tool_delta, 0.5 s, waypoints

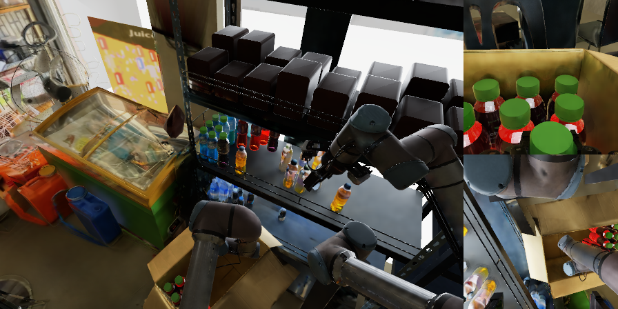R 274 621 546, -14 96 23, -84 1 -55, 88. L -208 1385 561, -64 61 -47, -58 2 82, 41. Camera 1055, 0 67 74, 100 0 0

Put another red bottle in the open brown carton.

R500500500500500500501 L495497508501500499517
